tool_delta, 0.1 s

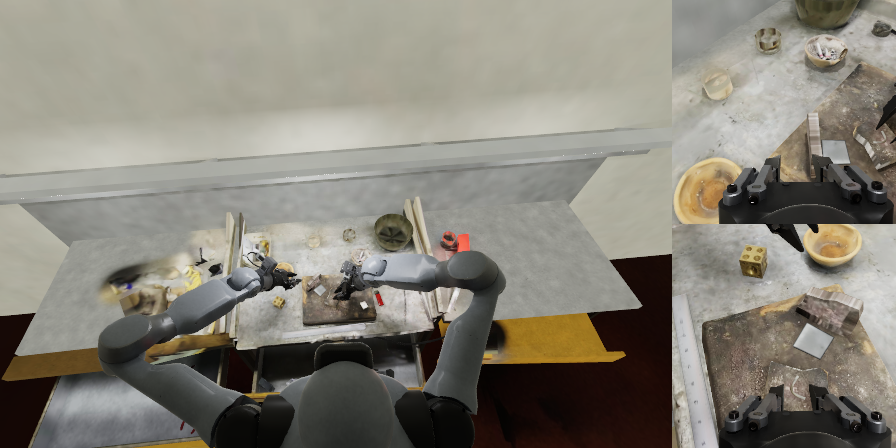R -30 1195 592, -49 86 13, 25 -1 97, 27. L -176 1130 638, 47 75 47, 71 0 -70, 34. Camera 1258, -2 78 63, 100 2 0

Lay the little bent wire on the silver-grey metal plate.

R499500503500500500499 L500500500500500500501
